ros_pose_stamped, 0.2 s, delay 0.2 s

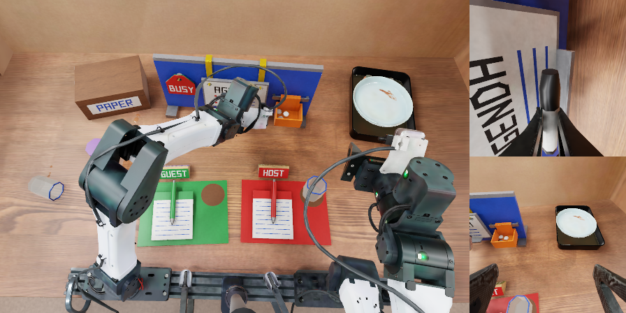R 233 -284 267, 90 -14 -42, -16 -99 -1, 94. L 460 2 98, 73 -6 -68, -68 6 -73, 15. Camera -47 1 799, 45 0 -89, 1 -100 1
right_pose: {position: {x: 0.2330, y: -0.2840, z: 0.2670}, orientation: {x: 0.839, y: -0.071, z: 0.539, w: 0.038}}
right_gripper: {position: 0.0944}
left_pose: {position: {x: 0.4599, y: 0.0021, z: 0.0984}, orientation: {x: -0.618, y: 0.676, z: -0.294, w: 0.274}}
left_gripper: {position: 0.0151}

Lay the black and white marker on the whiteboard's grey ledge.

right_pose: {position: {x: 0.2330, y: -0.2838, z: 0.2669}, orientation: {x: 0.839, y: -0.071, z: 0.539, w: 0.038}}
right_gripper: {position: 0.0948}
left_pose: {position: {x: 0.4732, y: 0.0023, z: 0.0804}, orientation: {x: -0.620, y: 0.678, z: -0.287, w: 0.271}}
left_gripper: {position: 0.0000}
